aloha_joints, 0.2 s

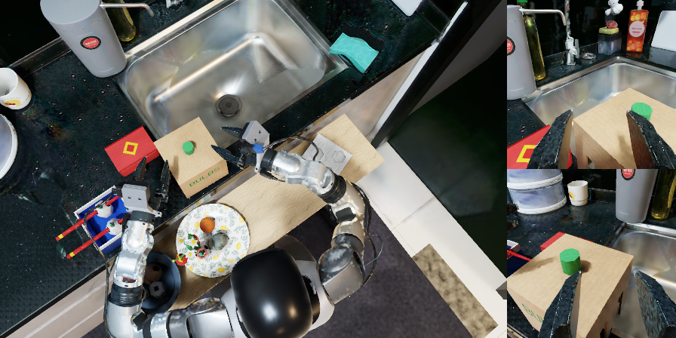R joints -46 -33 11 -21 67 49 -10, 366 -2 176, 71 69 -11, 70 -72 -2, 44. L joints -22 71 3 -27 -80 29 5, 353 151 188, 89 -46 -1, -46 -89 -2, 43. Camera 4 45 1070, 29 -10 -95, -33 -95 0
[-0.392, 1.236, 0.046, -0.469, -1.396, 0.512, 0.084, 0.56, -0.796, -0.582, 0.184, -0.368, 1.178, 0.851, -0.178, 0.56]

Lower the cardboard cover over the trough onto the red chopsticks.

[-0.609, 1.222, -0.113, -0.422, -1.498, 0.653, 0.175, 0.56, -0.746, -0.653, 0.165, -0.254, 1.087, 0.713, 0.143, 0.56]
